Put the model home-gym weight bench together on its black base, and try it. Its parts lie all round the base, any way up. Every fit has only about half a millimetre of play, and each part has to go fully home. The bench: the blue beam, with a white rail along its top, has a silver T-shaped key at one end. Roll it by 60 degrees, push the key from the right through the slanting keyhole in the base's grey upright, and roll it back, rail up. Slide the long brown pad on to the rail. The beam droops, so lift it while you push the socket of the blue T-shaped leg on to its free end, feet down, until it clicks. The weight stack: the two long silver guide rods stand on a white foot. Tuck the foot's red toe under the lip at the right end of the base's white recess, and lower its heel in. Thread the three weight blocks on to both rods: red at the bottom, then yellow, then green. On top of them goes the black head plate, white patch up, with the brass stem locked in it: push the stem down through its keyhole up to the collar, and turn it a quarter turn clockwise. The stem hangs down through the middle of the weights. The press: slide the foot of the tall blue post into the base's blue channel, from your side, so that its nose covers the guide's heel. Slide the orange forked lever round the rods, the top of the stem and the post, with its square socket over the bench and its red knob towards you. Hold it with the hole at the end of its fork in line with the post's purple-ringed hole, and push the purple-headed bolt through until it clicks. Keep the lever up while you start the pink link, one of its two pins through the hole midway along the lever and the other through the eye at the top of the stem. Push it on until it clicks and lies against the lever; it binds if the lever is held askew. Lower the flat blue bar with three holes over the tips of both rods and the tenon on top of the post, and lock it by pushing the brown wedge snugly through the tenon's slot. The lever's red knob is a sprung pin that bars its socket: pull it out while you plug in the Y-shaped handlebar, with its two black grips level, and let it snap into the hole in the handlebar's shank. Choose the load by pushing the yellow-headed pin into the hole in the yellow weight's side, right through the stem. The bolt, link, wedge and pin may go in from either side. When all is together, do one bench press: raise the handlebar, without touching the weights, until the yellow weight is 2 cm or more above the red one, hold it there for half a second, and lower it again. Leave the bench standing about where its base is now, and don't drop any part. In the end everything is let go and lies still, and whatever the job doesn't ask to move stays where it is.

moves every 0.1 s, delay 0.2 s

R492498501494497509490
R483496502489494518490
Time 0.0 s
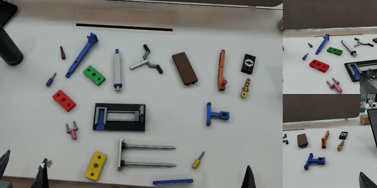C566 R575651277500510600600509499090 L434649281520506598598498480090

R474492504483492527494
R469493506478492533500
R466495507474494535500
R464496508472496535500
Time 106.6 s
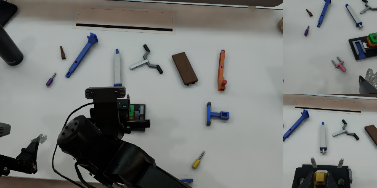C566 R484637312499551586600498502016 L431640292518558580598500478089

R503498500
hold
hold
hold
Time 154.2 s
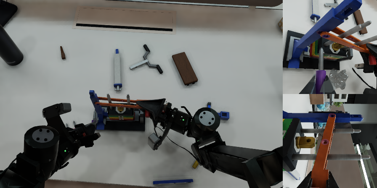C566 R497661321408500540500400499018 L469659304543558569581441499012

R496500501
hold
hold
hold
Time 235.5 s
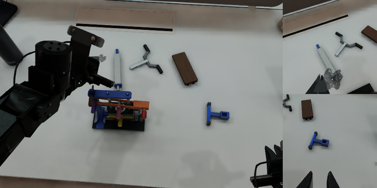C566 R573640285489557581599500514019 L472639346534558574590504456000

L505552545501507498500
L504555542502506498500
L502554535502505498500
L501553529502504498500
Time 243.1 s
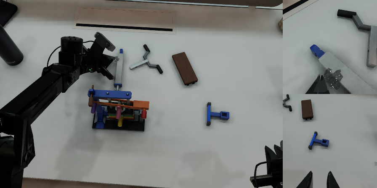C566 R573640285489557581599500514019 L477690375561557555567499426000

L507499505
L506502503
L505503503
L506502503
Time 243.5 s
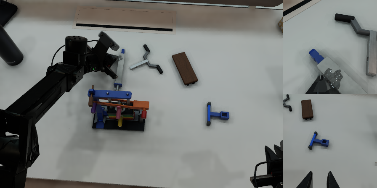C566 R573640285489557581599500514019 L480689377562556556567501425000

L505502502
L503502501
L500502500
L499502500
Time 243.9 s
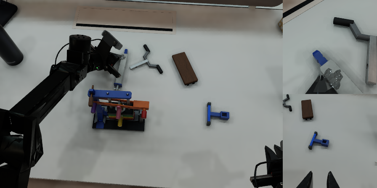C566 R573640285489557581599500514019 L482689378562556555567500425000

L499502500
L499502500
hold
hold
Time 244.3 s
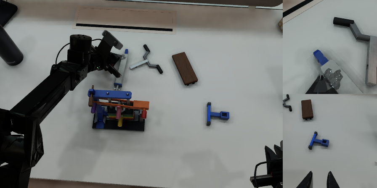C566 R573640285489557581599500514019 L482689378561557555567500426000

hold
hold
L493489496
L487477492
L484467490
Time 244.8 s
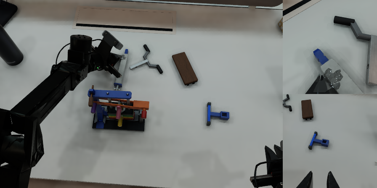C566 R573640285489557581599500514019 L482690377560558555568499426000

L483460492
L490475494
L497490495
L501499496
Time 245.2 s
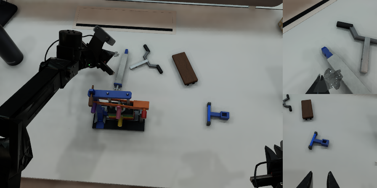C566 R573640285489557581599500514019 L475678375560557557569500428000

L502497497
L501495499
L501495499
L501495499
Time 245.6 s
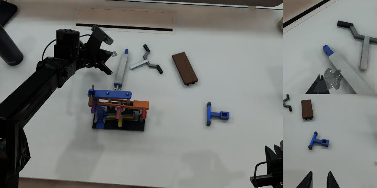C566 R573640285489557581599500514019 L475679374560558555568499427000

L500496499
L500498500
hold
hold
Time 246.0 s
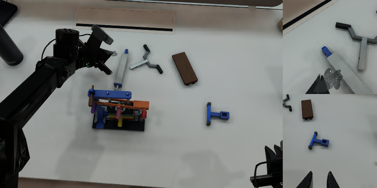C566 R573640285489557581599500514019 L476678374561557555568499427000

hold
L506499494493493502539
L512498488486487503539
L516495476479477506528
L516493468476471508509
L507495461477465511500
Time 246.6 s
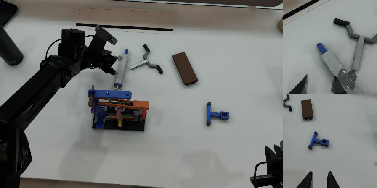C566 R573640285489557581599500514019 L480678369551568554577493436038

L500497455480463513500
L494507464486470512500
L492515476491477510500
L491513490496486506500
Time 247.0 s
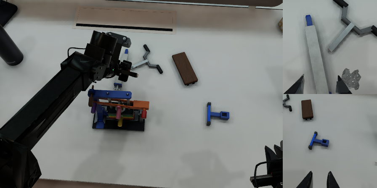C566 R573640285489557581599500514019 L484675354519585549595496470039

L491509496498492504500
L494507499499497502500
L495506499499498502500
L496505499
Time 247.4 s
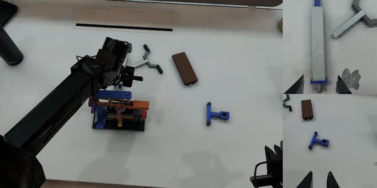C566 R573640285489557581599500514019 L483677352511587548598499481039

L496504500
L496504500
L498504499
L499503499
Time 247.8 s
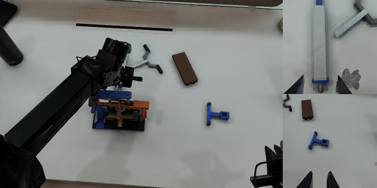C566 R573640285489557581599500514019 L482677352509587548598500482039

L499502500
hold
hold
hold
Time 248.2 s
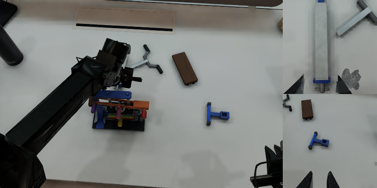C566 R573640285489557581599500514019 L482679351508588547598500482039

hold
L500508505
L500516508
L500516507500499500500
L500512507
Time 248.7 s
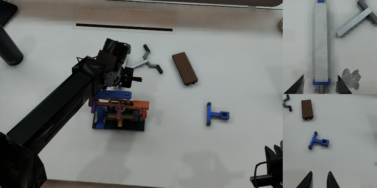C566 R573640285489557581599500514019 L482681353508588547598500482039

L501507508
L502509507
L501509505
L501506503
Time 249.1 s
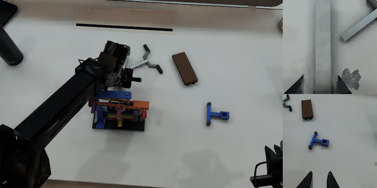C566 R573640285489557581599500514019 L481686355508588548599500484039

L501505503
L502505504
L502506505
L502506504
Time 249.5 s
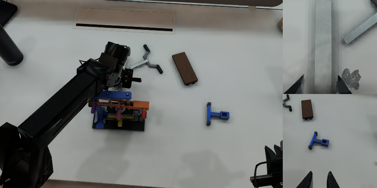C566 R573640285489557581599500514019 L481688356507588548599500484039

L502503503
L501500502
L501499501
L501499501
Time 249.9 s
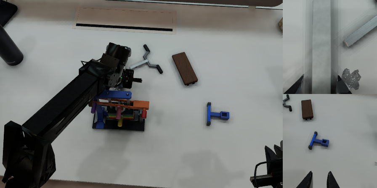C566 R573640285489557581599500514019 L482690357507588547599501484039

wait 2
L501499500501500499461
L501499500501500499461
L501498500501500499476
L500498500500500500481
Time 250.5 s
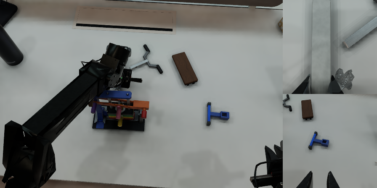C566 R573640285489557581599500514019 L482690357508587548599500484020

L500498500500500500481
L500499500500500500481
hold
hold
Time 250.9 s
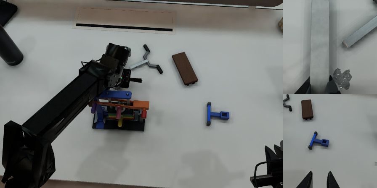C566 R573640285489557581599500514019 L482690357508587548599500484020

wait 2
R489500504498500510521 L501486499501501501490
R477500507495500520521 L501472498
R463497510492500532511 L501451492502504504490
R456494510489501539500 L502439487503506507490
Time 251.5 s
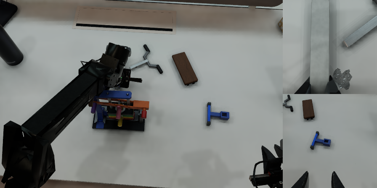C566 R570641287483559579599511513038 L482687356508588548599500484020

R452494508485501541500 L500434478504508510490
R452495506482501541500 L498435472503509512490
R452495503479501539500 L493437468503510513490
R452494501476500538500 L491439465503511514490
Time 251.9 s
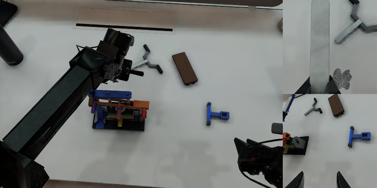C566 R553641290456557570582557505039 L483662350505585552596510475020

R452494498473500536500 L488441462504511514490
R452495496471500534500 L486443460504510514490
R451496494469499531500 L483446458504510515490
R451497494467498529500 L481449457503511516490
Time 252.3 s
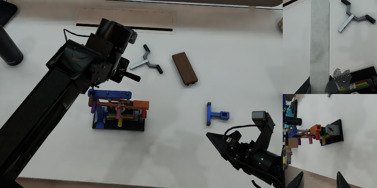C566 R536641290432551552548585480039 L479637337501582557590525463020

R458499496474498522500 L480451454504511517490
R465500497481498515500 L478454452504512518490
R480498499491499508500 L478459448505513520490
R492497500496500504500 L478464446506515523490
